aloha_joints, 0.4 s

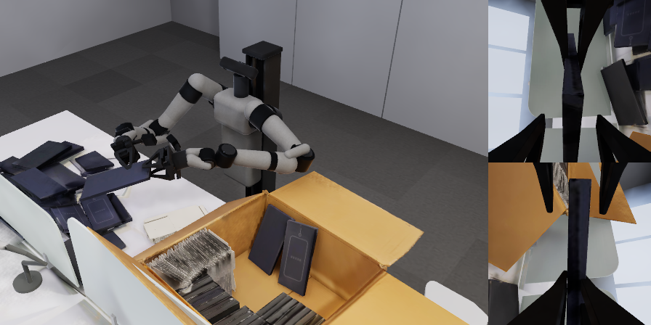R joints -35 15 -15 -106 -22 -9 -52, 627 69 313, 47 86 -18, 37 0 93, 10. L joints -36 67 -11 -123 5 -2 -36, 600 136 326, 71 -64 -29, -38 0 -93, 44. Torso joints 437. Base. Camera 1353 1273 1263, -60 -57 -56, -69 73 0
[-0.630, 1.163, -0.196, -2.146, 0.091, -0.029, -0.622, 0.49, -0.618, 0.257, -0.267, -1.852, -0.387, -0.152, -0.912, 0.11, 0.437, 0.000, 0.000, 0.000]

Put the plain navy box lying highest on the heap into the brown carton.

[-0.630, 1.163, -0.196, -2.146, 0.087, -0.029, -0.622, 0.34, -0.618, 0.257, -0.267, -1.852, -0.387, -0.152, -0.912, 0.07, 0.437, 0.000, 0.000, -0.001]
